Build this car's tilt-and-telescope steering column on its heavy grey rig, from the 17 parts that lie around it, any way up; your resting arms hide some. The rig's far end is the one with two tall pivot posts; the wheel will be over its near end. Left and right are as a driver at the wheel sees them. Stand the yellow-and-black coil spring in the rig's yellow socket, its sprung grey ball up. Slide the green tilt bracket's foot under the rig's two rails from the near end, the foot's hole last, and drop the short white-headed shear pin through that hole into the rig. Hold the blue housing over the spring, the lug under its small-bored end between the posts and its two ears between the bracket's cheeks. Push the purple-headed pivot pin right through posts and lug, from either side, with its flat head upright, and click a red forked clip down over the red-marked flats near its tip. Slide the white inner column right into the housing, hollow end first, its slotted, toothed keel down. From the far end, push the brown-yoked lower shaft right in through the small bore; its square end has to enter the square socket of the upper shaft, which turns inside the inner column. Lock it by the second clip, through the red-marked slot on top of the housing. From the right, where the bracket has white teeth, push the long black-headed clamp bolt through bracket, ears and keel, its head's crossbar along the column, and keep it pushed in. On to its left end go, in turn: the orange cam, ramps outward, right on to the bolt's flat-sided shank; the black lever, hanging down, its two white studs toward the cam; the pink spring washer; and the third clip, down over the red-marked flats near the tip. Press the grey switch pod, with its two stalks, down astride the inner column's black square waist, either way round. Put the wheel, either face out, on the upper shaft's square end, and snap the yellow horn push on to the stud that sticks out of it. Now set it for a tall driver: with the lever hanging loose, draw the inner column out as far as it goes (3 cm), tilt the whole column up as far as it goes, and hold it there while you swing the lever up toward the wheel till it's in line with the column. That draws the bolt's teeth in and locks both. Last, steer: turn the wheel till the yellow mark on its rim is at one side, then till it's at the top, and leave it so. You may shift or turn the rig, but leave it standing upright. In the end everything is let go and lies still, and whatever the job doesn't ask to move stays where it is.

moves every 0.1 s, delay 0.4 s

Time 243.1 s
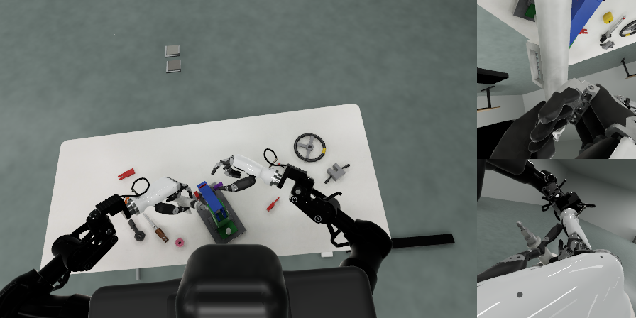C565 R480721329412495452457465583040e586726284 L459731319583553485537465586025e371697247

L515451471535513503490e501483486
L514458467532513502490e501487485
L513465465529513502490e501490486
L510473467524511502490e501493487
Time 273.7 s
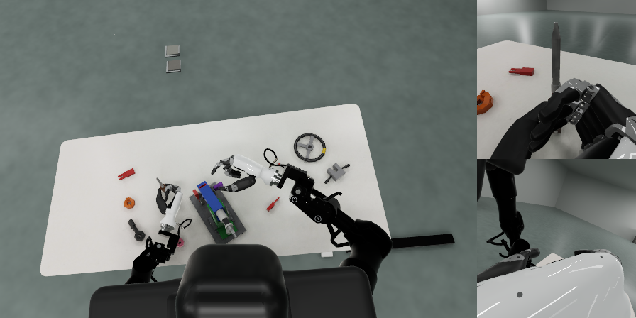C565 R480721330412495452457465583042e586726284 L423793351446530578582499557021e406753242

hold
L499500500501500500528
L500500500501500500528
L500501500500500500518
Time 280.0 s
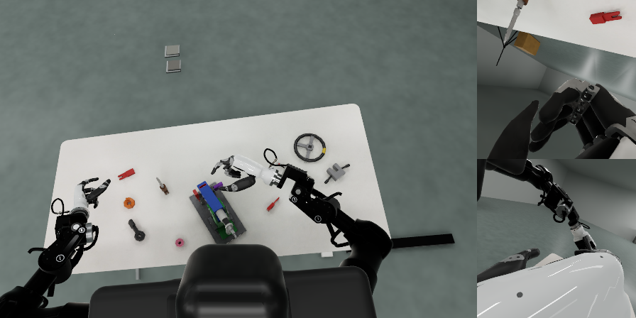C565 R480721330412495452457465583042e586726284 L382756343542530586412536530053e370698240

L547539507500523513500e512521527
L545533505500522512500e512517525
L542527503500520511500e512514521
L535521502501518509500e510511517
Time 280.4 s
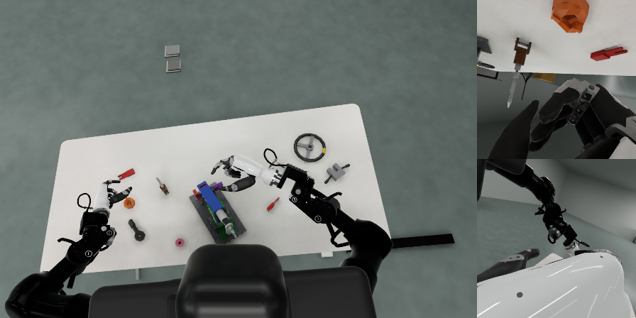C565 R480721330412495452457465583042e586726284 L396780347556546568419514557053e373710251

L527515500501513506500e508507513
L516508500500507503500e505504508
L508501502500503501500e502502503
L502500502
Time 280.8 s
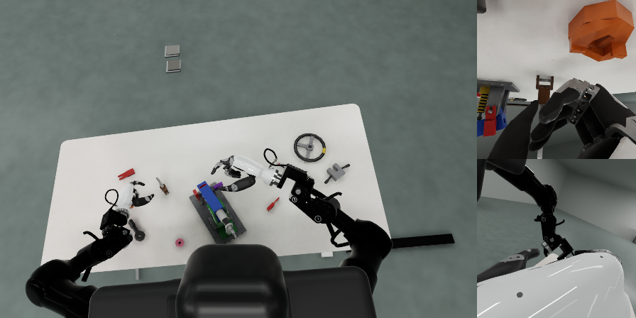C565 R480721330412495452457465583042e586726284 L412793347565557550438502579053e377715259

hold
hold
hold
hold
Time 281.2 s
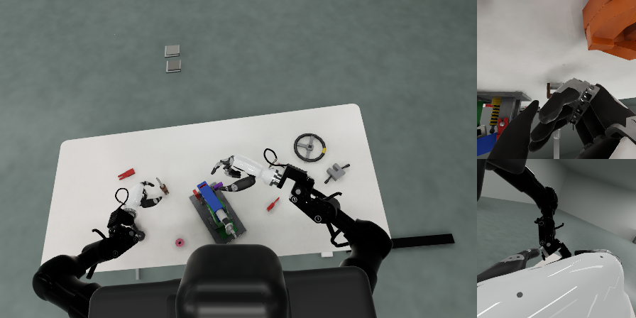C565 R480721330412495452457465583042e586726284 L416795347566559546444500583053e379717262

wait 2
L504504502
L508507506
L510508507501501499500
L510508507
L510509507
L510507506e507514500
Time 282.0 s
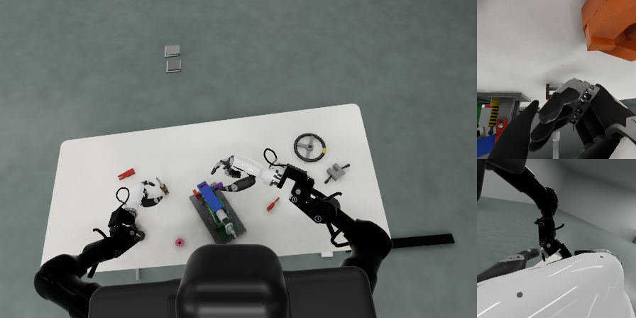C565 R480721330412495452457465583042e586726284 L417797348566559545444500583053e380719263

L509505505e506513498
L504509497498500500480
L502504498499500500480
L500501500500500500460
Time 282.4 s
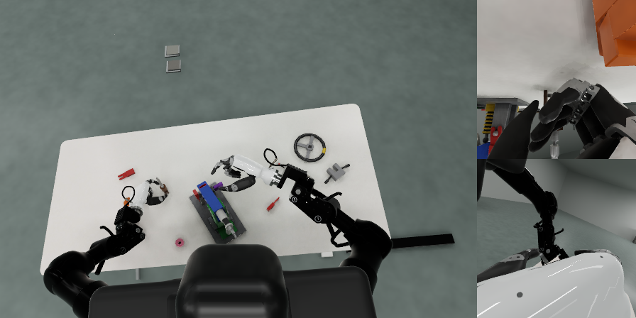C565 R480721330412495452457465583042e586726284 L421798352567558546444498583053e383722265

L500501500500500500466
L500500500500500500474
L500500500500500500474
L500500500500500500474
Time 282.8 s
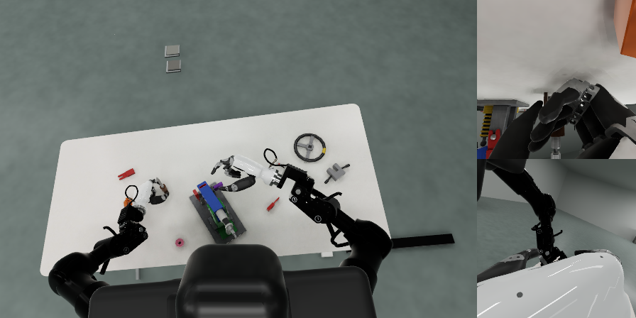C565 R480721330412495452457465583042e586726284 L422801351567559545444500583031e384724264

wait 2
L500487500
L500473500
L504461511
L509457519e496486505
L508471515e499494503
L502493503
